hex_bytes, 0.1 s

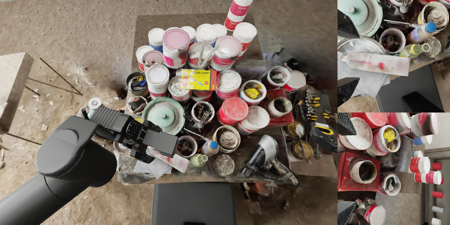R 544 525 160, -16 57 81, 98 -1 20, 108. L -40 555 80, 29 95 -7, -34 4 -94, 71. Camera 845, 1 94 35, 100 -1 0

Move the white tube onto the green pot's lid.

80080080080080080000081A8178087CC7EB84E58B
